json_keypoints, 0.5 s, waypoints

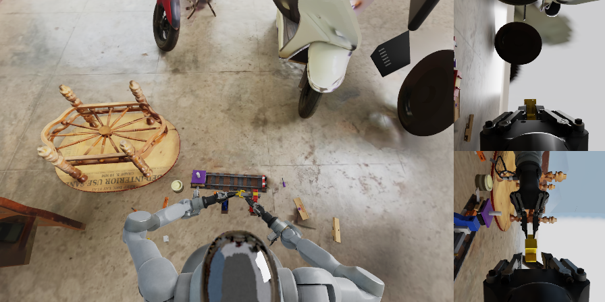R 410 -79 292, 71 70 -11, 6 10 99, 31. L 447 -22 283, 26 -96 8, 6 10 99, 12. Camera 46 17 1541, 47 1 -88, 0 -100 -1
{"right": {"points": [325.8, -162.5, 305.1, 409.0, -81.2, 266.2, 411.9, -75.9, 317.0]}, "left": {"points": [416.1, 93.4, 273.1, 447.9, -20.5, 298.7, 445.9, -23.7, 267.2]}}

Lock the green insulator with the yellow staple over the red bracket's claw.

{"right": {"points": [324.5, -214.7, 301.2, 401.7, -137.4, 245.2, 416.1, -133.2, 294.6]}, "left": {"points": [440.3, 78.3, 270.6, 452.2, -41.3, 278.3, 454.9, -40.6, 258.5]}}
